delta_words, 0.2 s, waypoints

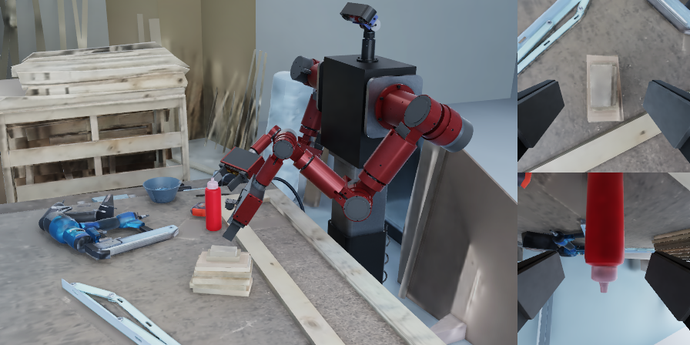R -123 733 1904, -64 50 -58, 67 0 -74, 78. L -76 700 1472, -51 86 5, 9 -1 100, 78. Camera 893, 0 34 94, 100 0 0

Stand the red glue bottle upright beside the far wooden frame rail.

R right 5 up 10 away 5 tipaway 0 L down 1 ccw 1 close 1
